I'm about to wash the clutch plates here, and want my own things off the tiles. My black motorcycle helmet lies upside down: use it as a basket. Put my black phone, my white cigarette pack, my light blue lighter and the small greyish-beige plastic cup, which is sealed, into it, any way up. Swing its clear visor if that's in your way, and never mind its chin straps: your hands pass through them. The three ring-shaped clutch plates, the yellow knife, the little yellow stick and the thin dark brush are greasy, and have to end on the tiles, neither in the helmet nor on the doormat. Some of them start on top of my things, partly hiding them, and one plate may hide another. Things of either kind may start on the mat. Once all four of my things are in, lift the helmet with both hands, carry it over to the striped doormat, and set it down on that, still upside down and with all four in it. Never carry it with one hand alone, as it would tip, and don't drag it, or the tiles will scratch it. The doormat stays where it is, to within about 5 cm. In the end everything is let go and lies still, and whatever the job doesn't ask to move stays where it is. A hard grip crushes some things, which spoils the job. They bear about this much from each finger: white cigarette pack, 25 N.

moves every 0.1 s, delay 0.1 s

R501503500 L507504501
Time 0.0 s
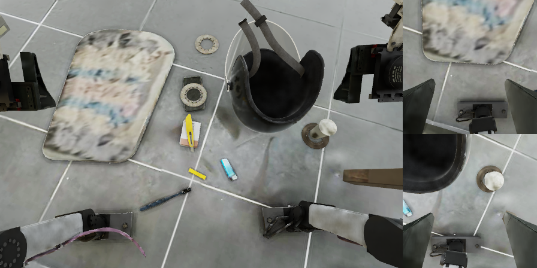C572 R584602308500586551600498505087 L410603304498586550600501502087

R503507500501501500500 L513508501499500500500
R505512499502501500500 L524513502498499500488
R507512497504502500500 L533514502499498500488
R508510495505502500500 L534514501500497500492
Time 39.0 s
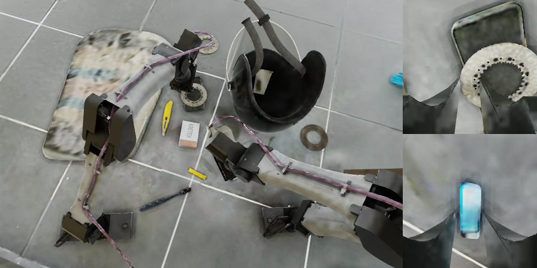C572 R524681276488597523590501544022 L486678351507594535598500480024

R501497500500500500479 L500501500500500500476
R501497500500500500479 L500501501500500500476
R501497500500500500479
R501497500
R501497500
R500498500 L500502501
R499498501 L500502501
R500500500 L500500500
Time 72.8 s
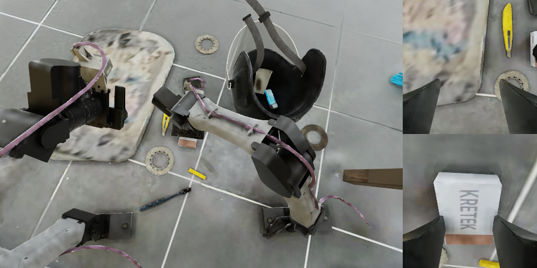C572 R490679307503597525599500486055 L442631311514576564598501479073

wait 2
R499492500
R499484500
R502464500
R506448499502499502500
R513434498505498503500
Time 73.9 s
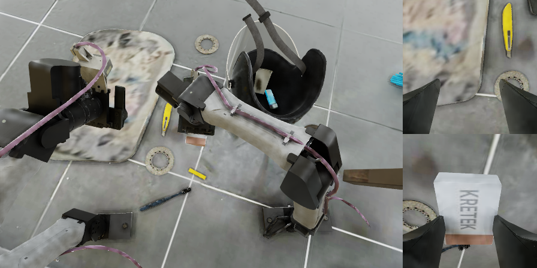C572 R499653303503597525599499488055 L442631311514576564598501479073

R535429495508496503500
R538431495508496503500
R540432497508496503500
R546436500508495503500
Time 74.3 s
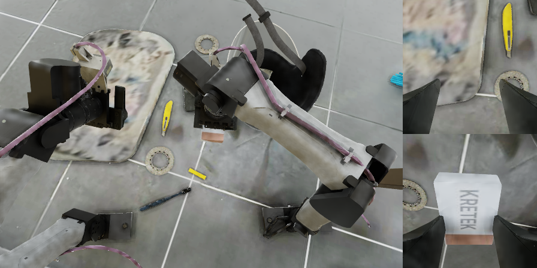C572 R512634300502596527600500491055 L442631311514576564598501479073

R549440503508495503500
R548454507506495503500
R544466509505494503500
R541475509503493502500
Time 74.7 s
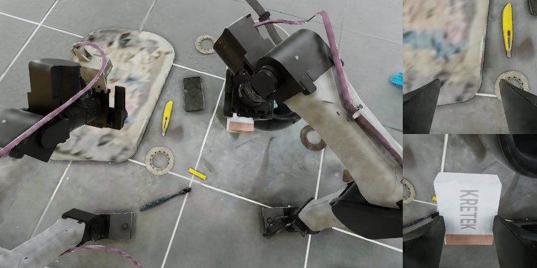C572 R528620304500595532600502492055 L442631311514576564598501479073

R528482502502493501500
R526485505502493502500
R528487510501493503500
R536487515501494503500
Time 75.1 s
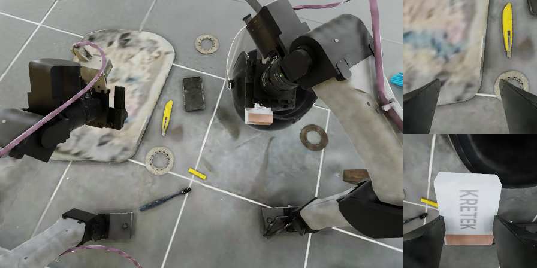C572 R538618308500595530600502495055 L442631311514576564598501479073

R525488509502494502500
R519497512500493501500
R517504519498493501500
R522509527496494500500
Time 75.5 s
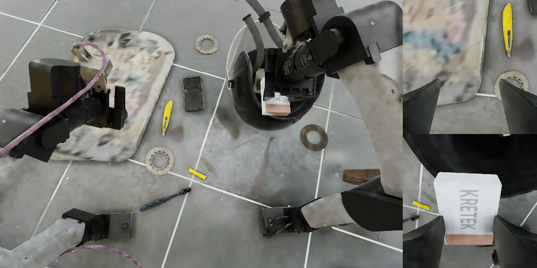C572 R547617314498595530600503498055 L442631311514576564598501479073

R515508519497494500500
R510511518496493500500
R508513521497493501500
R511519528495494500500
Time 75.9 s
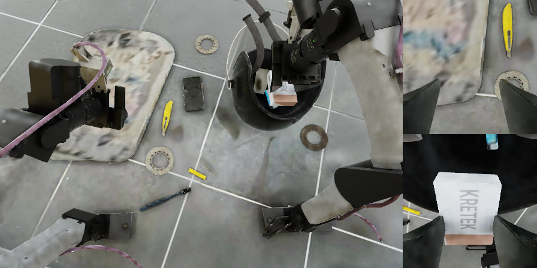C572 R553622322499597525600501501055 L442631311514576564598501479073

R508515520496496500500
R504519517496495500500
R502521515495495500500
R503528520494495500500
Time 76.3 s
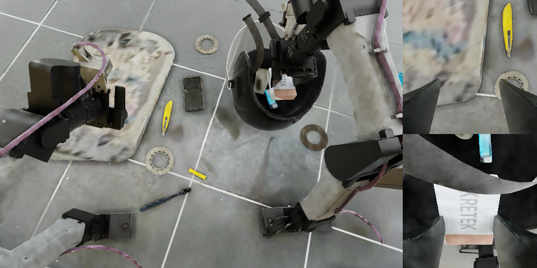C572 R556630329499598518600500504055 L442631311514576564598501479073

R502537515493495499500
R501540507493495499500
R500540500493495499500
R500529496493497499500
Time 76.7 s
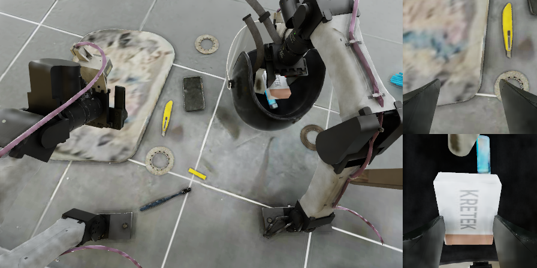C572 R557642334501599512600498508055 L442631311514576564598501479073

R500533491492497498500
R501534489493497498500
R501535487492497498500
R501530488493497498500
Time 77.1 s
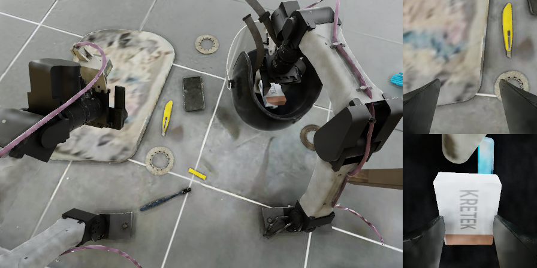C572 R557652332502600504599497511055 L442631311514576564598501479073

R499520491496497499500
R499518493497497499500
R499517494498498499500
R499517494
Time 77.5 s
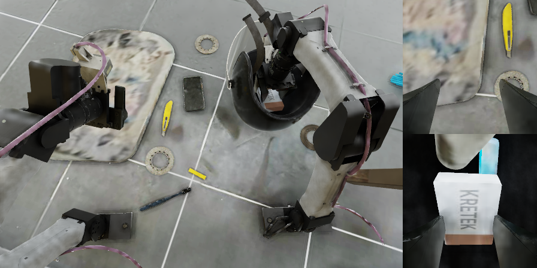C572 R558658331503600502599497512055 L442631311514576564598501479073

R499515493497499499500
R499514494
R498514495
R498516495
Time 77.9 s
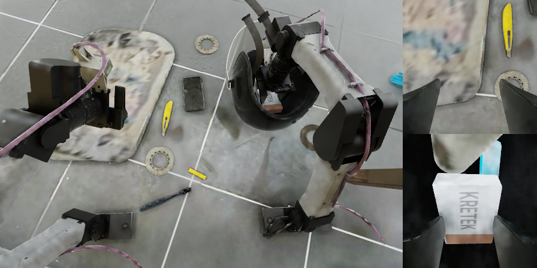C572 R558660330503600501599497512055 L442631311514576564598501479073

R499517496
R499516496
R499513496
R499508496
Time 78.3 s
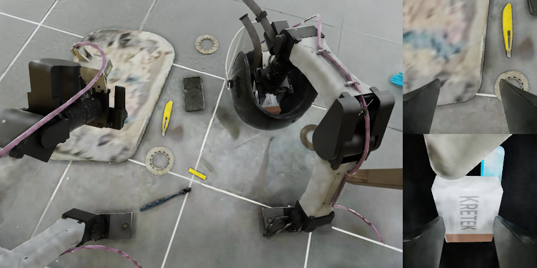C572 R558664330503600500599497513055 L442631311514576564598501479073

R499505496
R499505496
R499504496
R500502497
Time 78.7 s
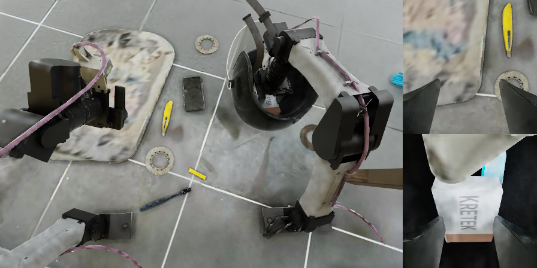C572 R558665330503600499599497513055 L442631311514576564598501479073

R500501498
hold
hold
hold
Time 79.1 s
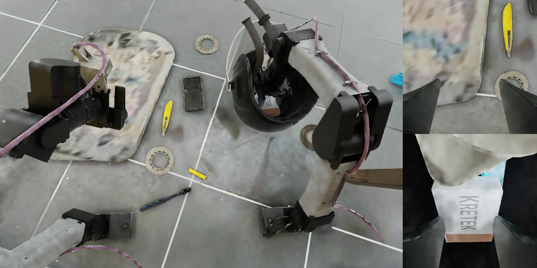C572 R558665329503600499599497513055 L442631311514576564598501479073

R500499499500499500521
R500499500500499500521
R500498500501499500514
R499497501
